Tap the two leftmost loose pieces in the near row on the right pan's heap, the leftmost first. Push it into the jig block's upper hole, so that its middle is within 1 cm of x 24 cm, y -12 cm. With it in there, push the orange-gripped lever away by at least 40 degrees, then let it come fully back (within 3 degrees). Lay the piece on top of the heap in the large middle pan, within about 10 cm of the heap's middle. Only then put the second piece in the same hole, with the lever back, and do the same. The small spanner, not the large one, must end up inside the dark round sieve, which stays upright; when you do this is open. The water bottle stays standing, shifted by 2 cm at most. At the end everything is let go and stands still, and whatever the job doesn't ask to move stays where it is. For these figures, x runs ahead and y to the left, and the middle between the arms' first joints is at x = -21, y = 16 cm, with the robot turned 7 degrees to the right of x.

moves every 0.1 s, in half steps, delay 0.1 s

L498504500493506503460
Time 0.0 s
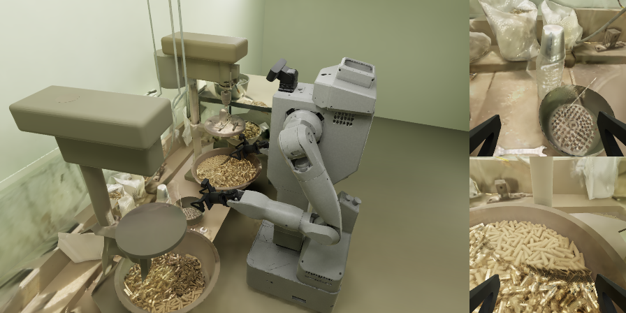C534 R495751641414537534538502593089e640739575 L450747529413534536538499593089e600739473

R504504503 L494508497487512504460
R504506503 L493514495481522507474
R504504503 L491520494476526510494
R502504500 L488524490472528511500
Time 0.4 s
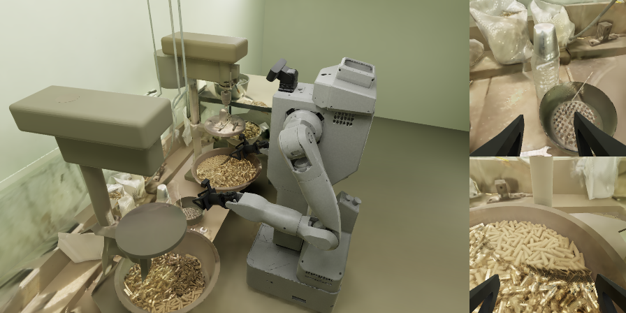C534 R495751641414537534538502593090e640739575 L450749529416534543548508587047e596738465

L489522492472528509500
L489522492472528509500
L489518496474530510500
L489522496474530508500
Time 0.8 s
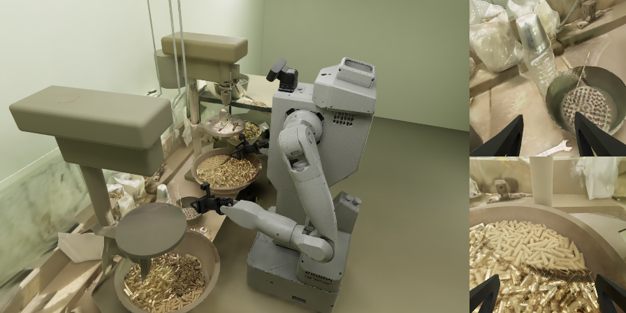C534 R495751641414537534538502593090e640739575 L449753527424538552563527573047e587735449

L487522492472528507500
L485524491471528505500
L487526494471528503500
L483528491471526501500
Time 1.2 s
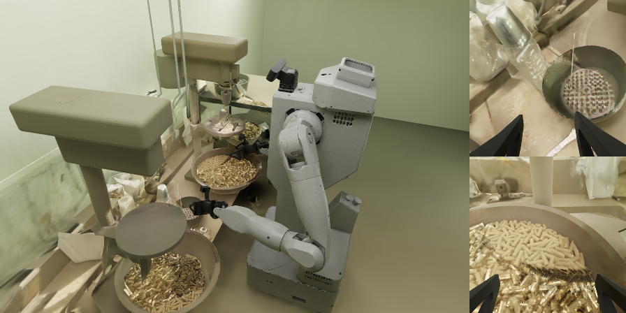C534 R495751641414537534538502593090e640739575 L447759526434547559575541552047e575731435

L483530491472526497500
L483532491470526495500
L480532488469524493500
L480532488469522491500
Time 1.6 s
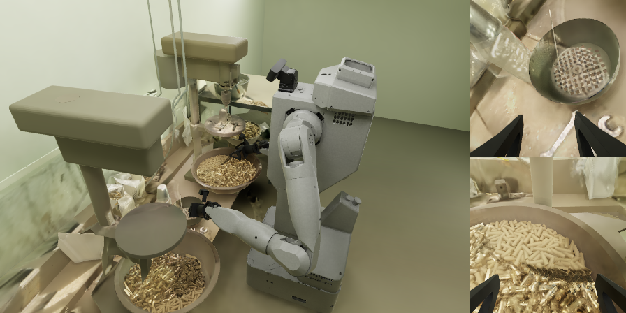C534 R495751641414537534538502593090e640739575 L446767525450564559586545524047e558725425

L478532488470520489500
L476532488470518489500
L474532487470518489500
L472530487472518487500
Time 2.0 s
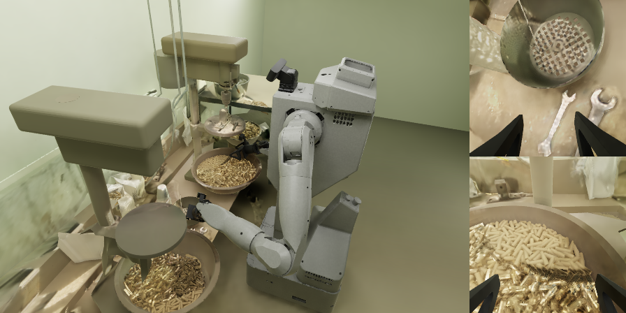C534 R495751641414537534538502593090e640739575 L445775523465578552592538505047e544721422

L472530487472516487500
L468528484470516489500
L470528487470518487500
L468526486474516487500
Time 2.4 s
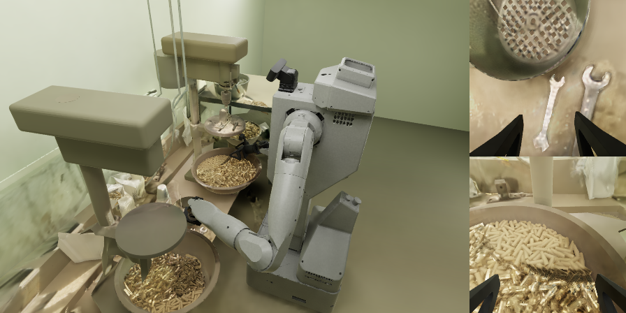C534 R495751641414537534538502593090e640739575 L444783521482591538596525485047e529718423

L468514488481510495500
L467512490483510495500
L479510492487508496500
L483518491487508494500
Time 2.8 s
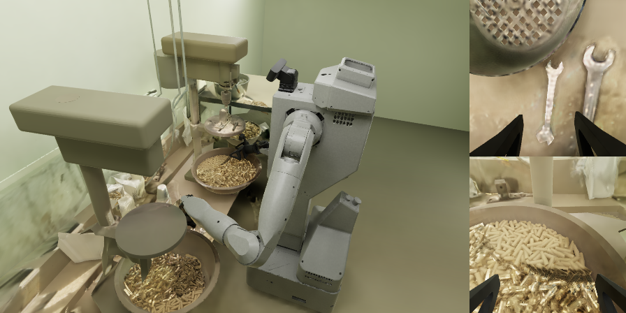C534 R495751641414537534538502593090e640739575 L441788519492596525595514474047e519717427

L477514492487508496500
L483516495487508494500
L480508499490506496500
L484504497492504499500
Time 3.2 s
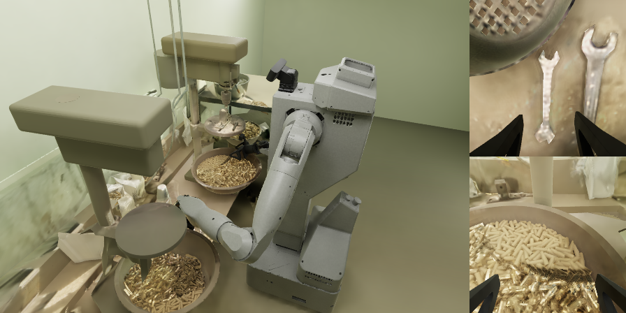C534 R495751641414537534538502593090e640739575 L439791517499599517594507467047e513717431

L489508496492504497500
L492512497490506496500
L489514496490506496500
L488508498494506497500
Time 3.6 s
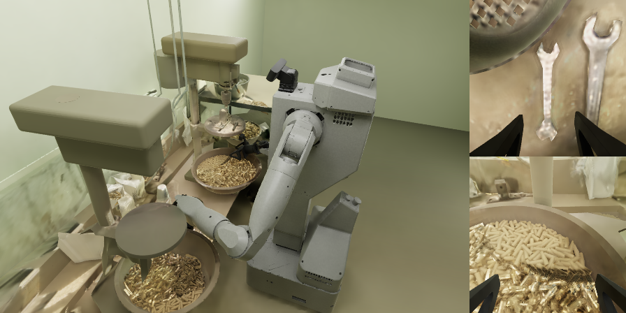C534 R495751641414537534538502593090e640739575 L438793516503599510593501464047e510717433

L488502500
L492500501
hold
hold
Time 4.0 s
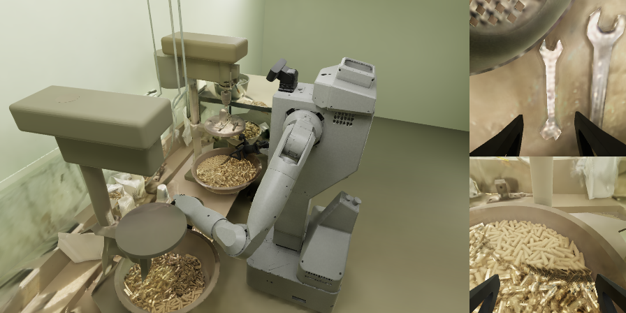C534 R495751641414537534538502593090e640739575 L436794516504600509593500462047e508717435

hold
hold
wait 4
L502516500498504500500
L504534501498510500500
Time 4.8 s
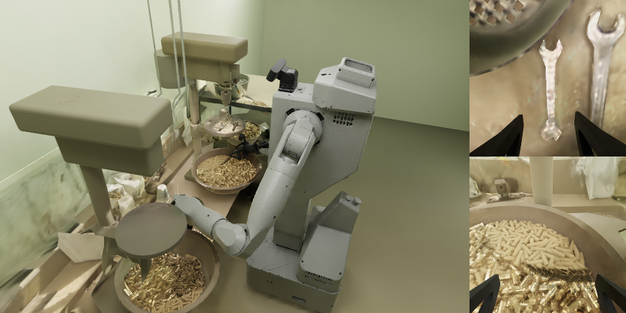C534 R495751641414537534538502593090e640739575 L436794515504600508592499461047e508717435

L506528503500508500500
L505522505
L502522502500504500500
L500520500
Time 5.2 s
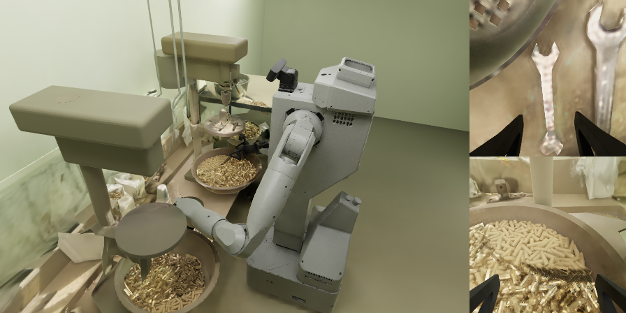C534 R495751641414537534538502593090e640739575 L437800516504600507590499457047e508718437

L502518500
L501514504
L500516502
L502516500
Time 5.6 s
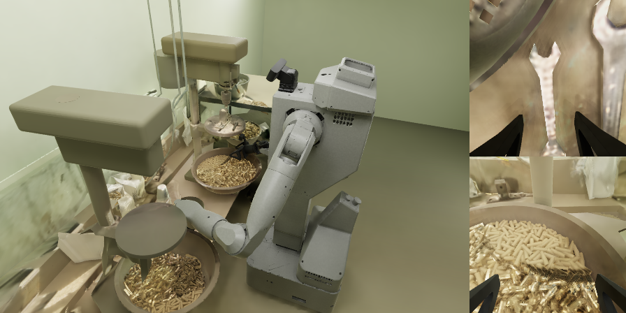C534 R495751641414537534538502593090e640739575 L437803516505600507590499456047e508719438

L502516500
L502516500
L502512500
L502508502
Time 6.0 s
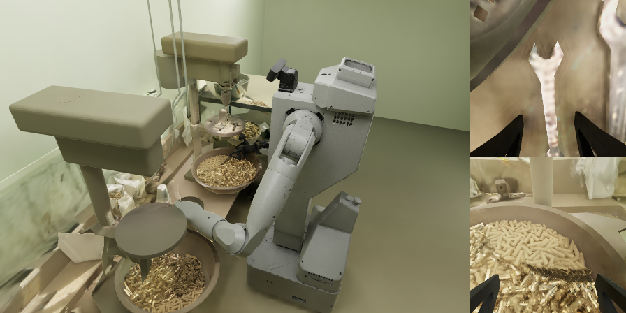C534 R495751641414537534538502593090e640739575 L437805516505600507590499456047e509720439

L500506502502500502460
L500506502502500502460
L504506501500500500468
L504504501500500500473
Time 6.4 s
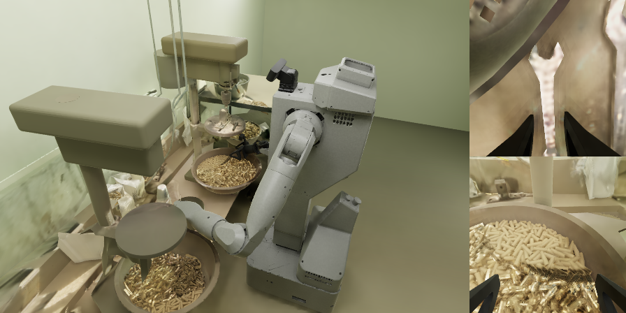C534 R495751641414537534538502593090e640739575 L436805516504600508590500456028e508720439

L504504501500500500473
L504504499500500500473
L504504501
L504504501
L504504501
L504504501
L504504501
L504504501
L504504499
L504504499
L504504499
L504504501
L504504501
L504504501
L504504501
L512496502500510500490
L520488503500520500490
L534478504498530498490
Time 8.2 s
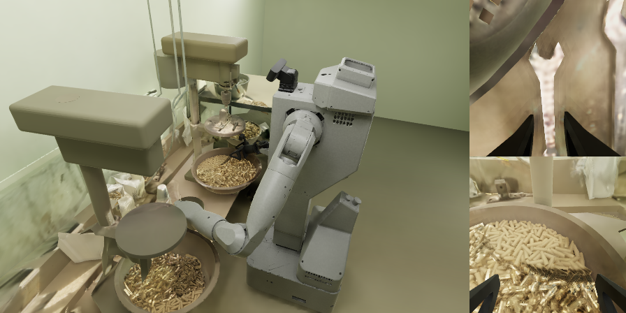C534 R495751641414537534538502593090e640739575 L436805516503600508588501452028e509720438

L538466505498536498490
L526428504502536500490
L518396501504530501490
L510376500506526501490
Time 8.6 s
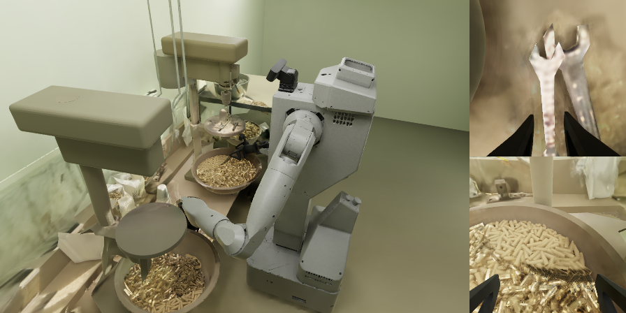C534 R495751641414537534538502593090e640739575 L447799518508599506573498432028e509716433

L506368501508526501490
L496382524512512500490
L490400543516498499490
L479444563518480499490
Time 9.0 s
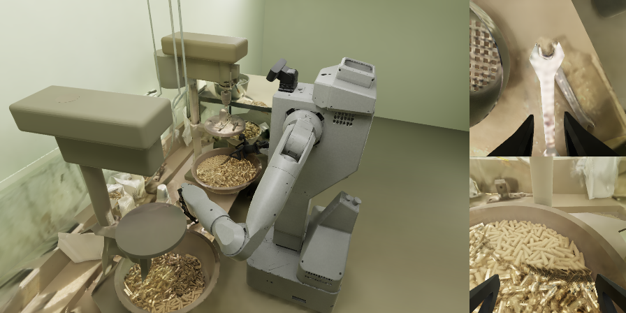C534 R495751641414537534538502593090e640739575 L449777520511599512565502424028e506709427

L475478571519470497490
L474496577519466495490
L477500573517466495490
L471498572519466495490
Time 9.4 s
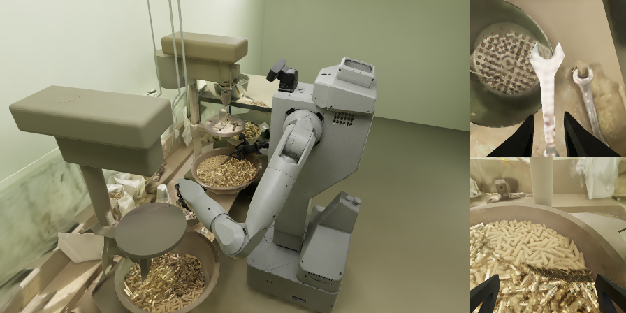C534 R495751641414537534538502593090e640739575 L445773534509596526579509440028e506714434

L474498567519468495490
L485498542511480496490
L490496535509484497490
L484492534511484498490
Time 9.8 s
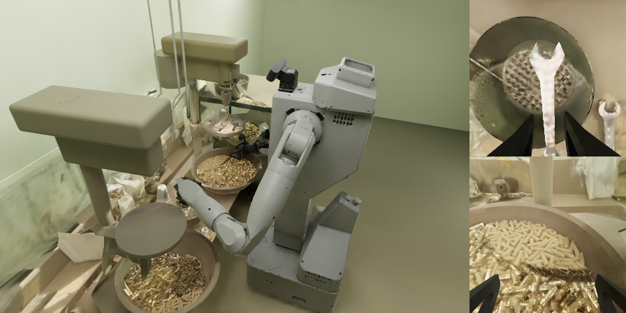C534 R495751641414537534538502593090e640739575 L441775545505593537590512457028e508722442

L480492533510484500490
L487494530509486497490
L493492519504490499490
L489490514504492499490
